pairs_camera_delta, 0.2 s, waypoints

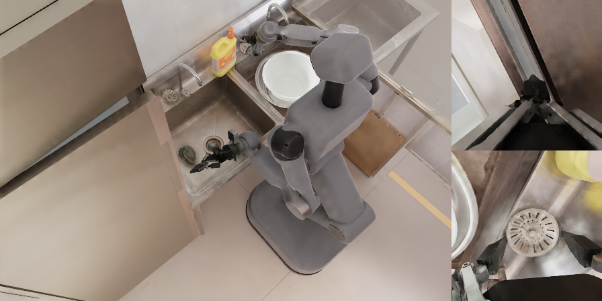R 113 -554 2057, -28 -5 96, -91 -30 -28, 87. L -138 86 1570, -79 42 -44, -60 -40 69, 0. Camera 1673, 0 -41 -91

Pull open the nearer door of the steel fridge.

R: position x=+1 y=-1 z=-6 rotation rx=+0.1 ry=-0.1 rz=-0.1 grip=+1
